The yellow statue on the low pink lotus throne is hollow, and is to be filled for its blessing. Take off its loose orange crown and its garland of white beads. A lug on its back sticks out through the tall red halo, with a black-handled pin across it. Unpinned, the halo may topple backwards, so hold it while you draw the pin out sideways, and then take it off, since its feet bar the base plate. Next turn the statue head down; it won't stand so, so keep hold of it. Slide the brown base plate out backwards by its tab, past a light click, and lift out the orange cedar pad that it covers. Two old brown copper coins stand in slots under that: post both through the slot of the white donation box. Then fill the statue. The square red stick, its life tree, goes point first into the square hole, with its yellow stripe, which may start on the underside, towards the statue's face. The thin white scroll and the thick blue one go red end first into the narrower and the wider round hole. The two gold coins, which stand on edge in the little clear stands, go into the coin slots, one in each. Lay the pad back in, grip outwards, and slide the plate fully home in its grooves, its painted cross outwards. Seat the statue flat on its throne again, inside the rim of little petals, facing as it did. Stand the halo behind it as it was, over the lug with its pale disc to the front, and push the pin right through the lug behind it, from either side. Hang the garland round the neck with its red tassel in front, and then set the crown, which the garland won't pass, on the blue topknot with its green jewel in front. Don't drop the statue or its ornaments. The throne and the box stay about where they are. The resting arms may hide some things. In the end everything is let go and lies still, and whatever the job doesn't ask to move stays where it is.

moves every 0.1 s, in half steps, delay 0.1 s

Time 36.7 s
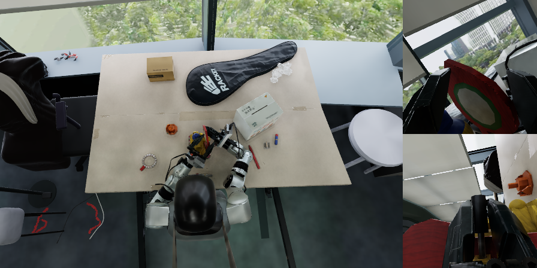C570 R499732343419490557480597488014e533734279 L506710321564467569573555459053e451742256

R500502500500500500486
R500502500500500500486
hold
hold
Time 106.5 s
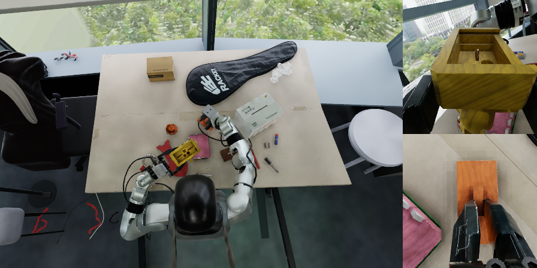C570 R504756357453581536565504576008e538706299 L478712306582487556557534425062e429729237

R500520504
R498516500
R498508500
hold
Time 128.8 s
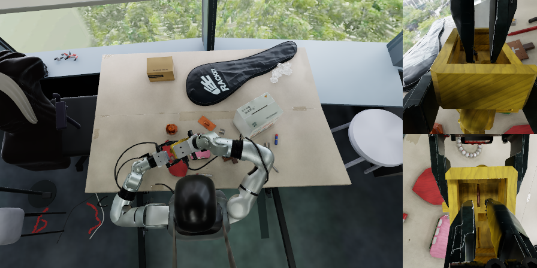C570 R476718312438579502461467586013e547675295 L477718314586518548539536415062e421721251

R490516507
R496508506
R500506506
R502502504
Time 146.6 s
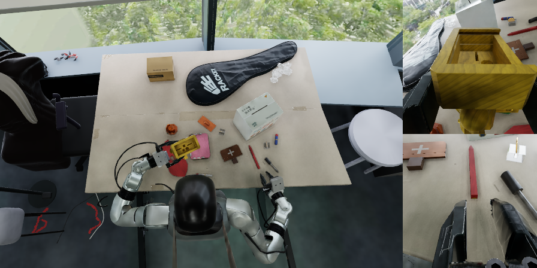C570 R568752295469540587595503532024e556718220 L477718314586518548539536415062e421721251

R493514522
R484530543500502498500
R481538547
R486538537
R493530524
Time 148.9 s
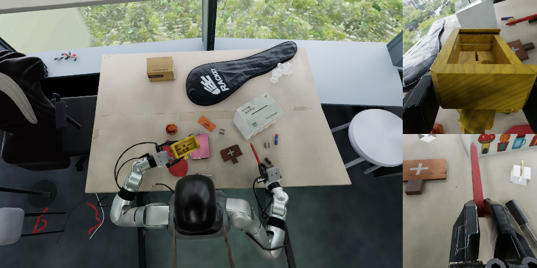C570 R564747304470541586595502532009e559717223 L477718314586518548539536415062e421721251

R502492502
R502492502
R502492502
R502496500
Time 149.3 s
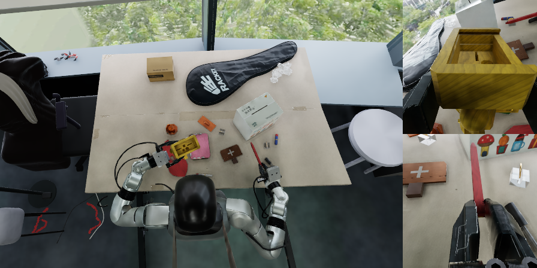C570 R564747305470540587595502532009e559717223 L477718314586518548539536415062e421721251

hold
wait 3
R498482502504488492492 L515510517489504511490
R496464504509476482492 L530520536481508523490
R496458504509472478492 L521516559475508519490
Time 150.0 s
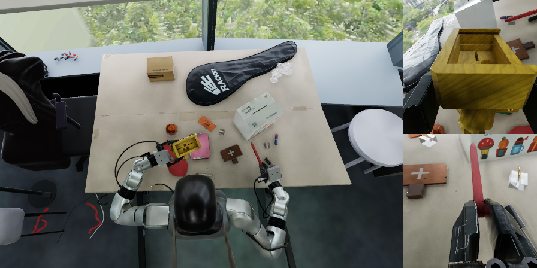C570 R563744305466539586593497538009e561716223 L480717316586523545534537414062e422720256

R500464502509476478492 L502518570469502510490
R502468502509478480492 L488512579470498504490
R502480500507486486492 L491510556478498503490
R502474502507482484492 L492512528486498501490
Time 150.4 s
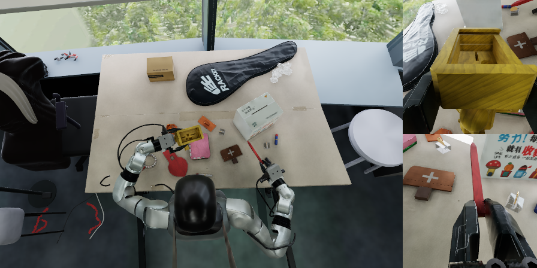C570 R562738305459539582585485550009e564713224 L481717329586533539531526409062e423716269

R500464504509474480492 L494510508494498502490
R502456508513468475492 L498500504
R501452510518468473492 L498496504
R501454510518468473492 L498496504
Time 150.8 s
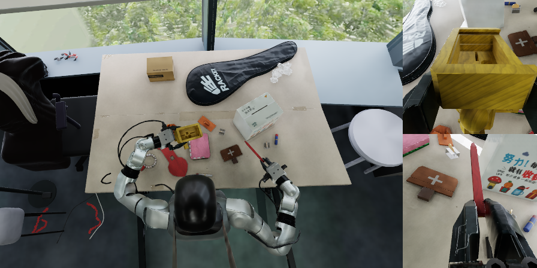C570 R561731306449539577572471563009e567711227 L480719329586535538532523408062e424716271

R501454510518468473492 L498496504
R503454512517468475492 L500496504
R501454514519470475492 L500496502
R501456514519470475492 L500496502
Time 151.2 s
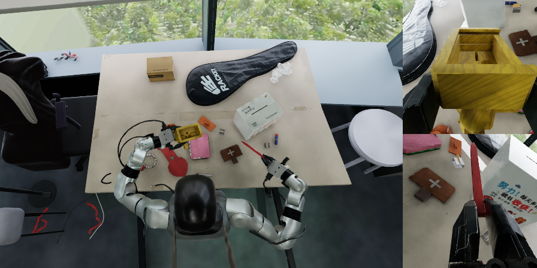C570 R560723308440540569552454572009e570709233 L480719329586535538532523408062e424716271

R499456512519470475492
R499458514519470475492
R497458516521470475492
R495460516521470477492
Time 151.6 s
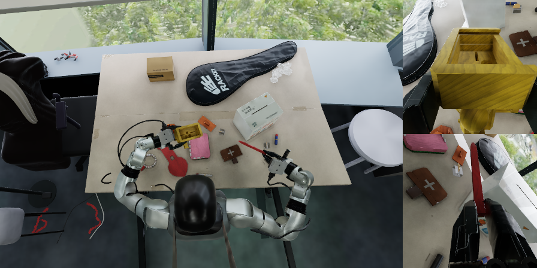C570 R559715311433542561529438573009e574707240 L480719329586535539532523408062e424716271

R493462516519470477492
R489462515521472479492e514466541
R487462517521472477492e512460541
R485464517521470479492
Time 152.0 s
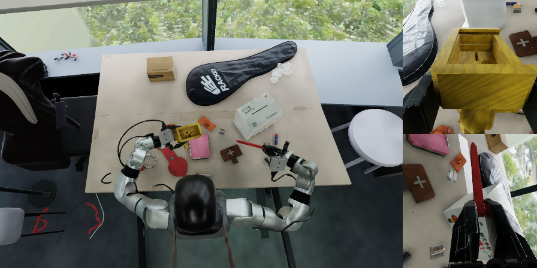C570 R556708313429546553504427568009e576703249 L480719329586535539532524408062e424716271

R483462519523470479492
R483468519523472479492
R479472519521474477492e500454538
R477472519521474477492e496446536
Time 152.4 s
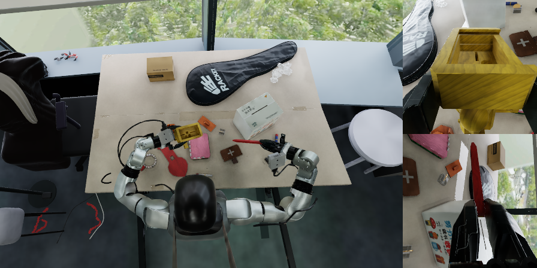C570 R552702316426549546481419555009e576697257 L480719329586535539532524408062e424716271

R473474519521474477492
R471470520525474479492
R469478520523476477492
R467484520521478475492
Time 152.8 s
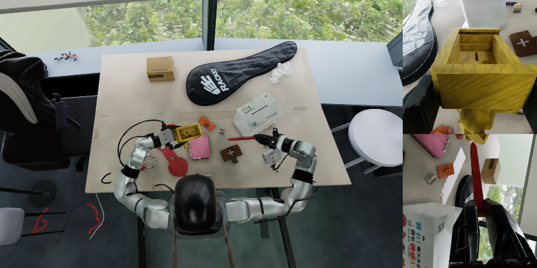C570 R545695319425552541460415535009e575691264 L480719329586535539532524408062e424716271

R465490520519480473492e488482537
R459492520518480471492e486484539
R457492520520480471492
R449494521520480471492
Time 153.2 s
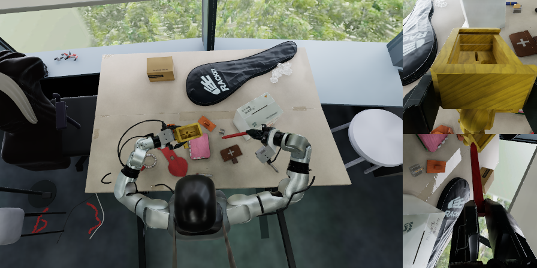C570 R537692322428558538443419514009e573689271 L480719329586535539532524408062e424716271

R445494521520482469492
R439490521522482469492
R435490520524482469492e474476543
R429494520522484469492e470472540
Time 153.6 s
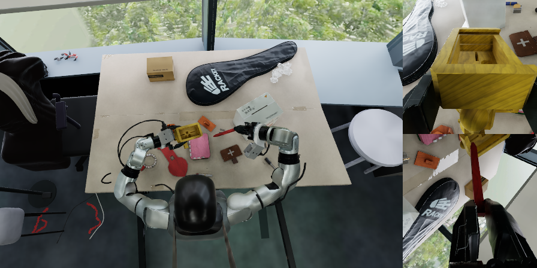C570 R525690325433564537429430494009e568688280 L480719329586535539532524408062e424716271

R427496520522484469492
R449500517513490479492
R449496515515492479492
R441494517517492477492e466472528
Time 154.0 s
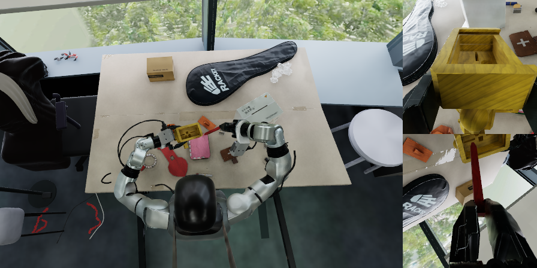C570 R513689327440571538420445477009e562684287 L480719329586535539532524408062e424716271

R439490515517492479492e467466524
R441496515515494479492
R439500515513494481492
R437494513515492481492
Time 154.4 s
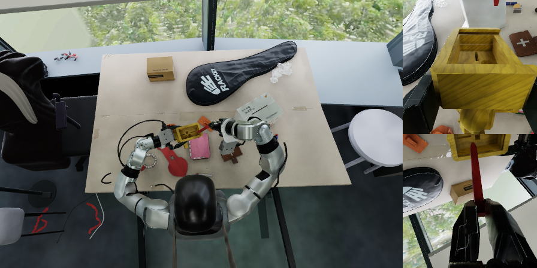C570 R503690328446574540416456467009e557681291 L480719329586535539532524408062e424716271

R459490514513498487492
R475502513508502492492e488480501
R485512513506506498492e502486494
R487516509504504498492
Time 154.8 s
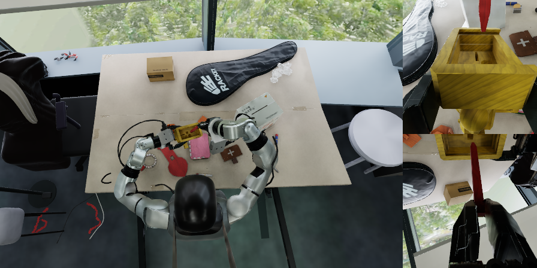C570 R497691330449575542414463464009e552680294 L480719329586535539532524408062e424716271

R488508507
R492502508
R490502507
R490504507
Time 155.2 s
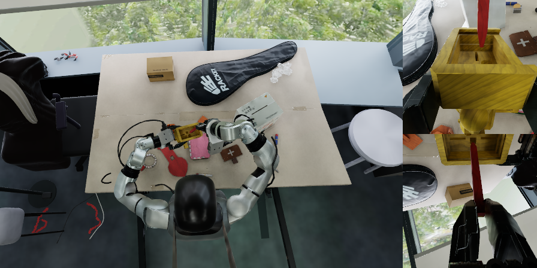C570 R496695330450576542414463464009e553680294 L480719329586535539532524408062e424716271

R490504507
R490502507
R492498508
R494492506506502502492
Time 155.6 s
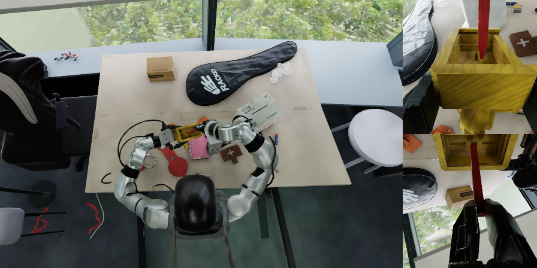C570 R495698330450576542414463464009e553681294 L480719329586535539532524408062e424716271

R496488506506502502492
R496486506
R498484508504504502492
R498484508
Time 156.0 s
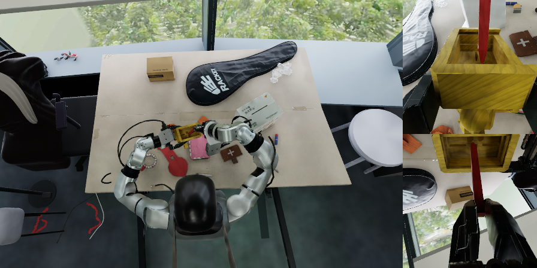C570 R494698330450576542414464464009e553682294 L480719329586535539532524408062e424716271

R498486506
R498492504
hold
hold
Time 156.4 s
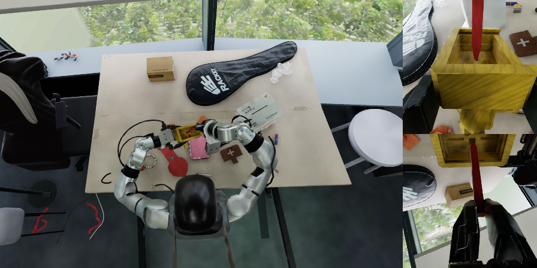C570 R494696331450575543414463464009e553681294 L480719329586535539532524408062e424716271

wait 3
R498508502
R496512502500498500492
R496512502
R496512500
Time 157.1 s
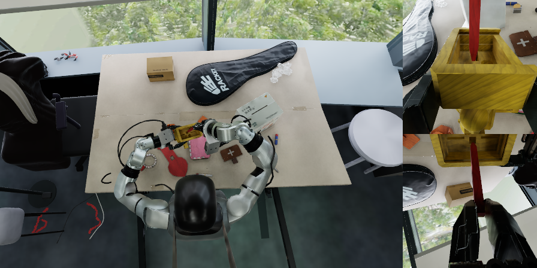C570 R493697331450575544414463464009e552681294 L480719329586535539532524408062e424716271

R496512498
R496512498
R494512500
R494512500
